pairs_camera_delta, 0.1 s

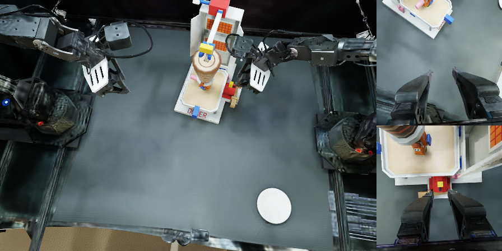R 161 -144 820, -49 18 85, 30 -88 36, 25. L -164 -105 663, 49 28 82, 32 82 -47, 33. Camera 802, 1 -38 -93

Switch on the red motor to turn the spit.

R: grip=+1 | L: position x=-7 y=+0 z=+14 rotation rx=+4.8 ry=+0.6 rz=+1.5 grip=+1
